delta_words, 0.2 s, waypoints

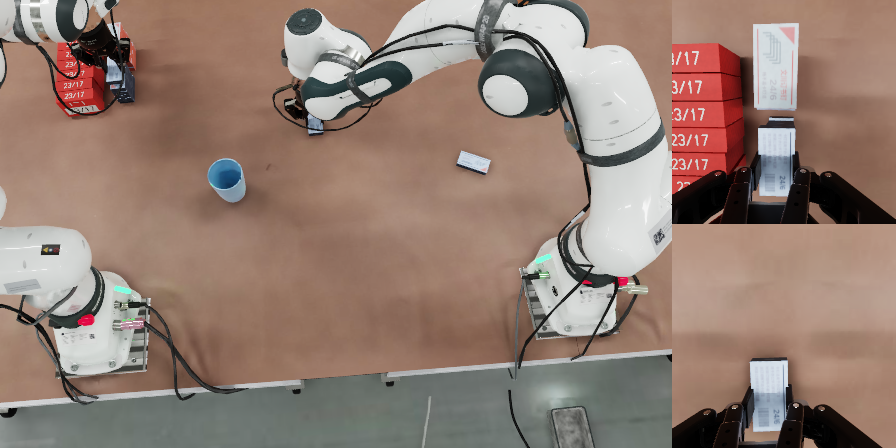R -67 1167 702, 0 100 0, 99 0 12, 35. L -561 1095 808, -2 100 -1, 99 2 13, 35. Camera 1184, -1 94 34, 100 1 0

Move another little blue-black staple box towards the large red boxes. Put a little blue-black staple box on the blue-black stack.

R left 3 up 4 near 1 tipaway 0 close 35 L right 2 near 6 tipright 1 close 35
